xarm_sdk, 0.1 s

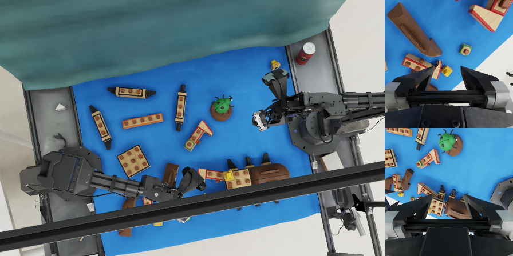R 23 -224 274, 6 33 -94, 23 -92 -31, 66. L -180 118 119, -7 3 -100, -82 -57 4, 55. Camera -193 47 1399, 20 -3 -98, -18 -98 0
right.set_servo_cartesian([23.5, -224.0, 273.8, -161.6, -7.4, 11.5])
right.set_gripper_position(826)
left.set_servo_cartesian([-179.9, 117.9, 118.6, 177.8, 3.9, -55.3])
left.set_gripper_position(690)

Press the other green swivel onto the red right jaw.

right.set_servo_cartesian([23.0, -222.5, 265.6, -163.5, -6.7, 12.2])
right.set_gripper_position(836)
left.set_servo_cartesian([-220.0, 93.7, 94.3, 179.7, 0.6, -71.9])
left.set_gripper_position(695)
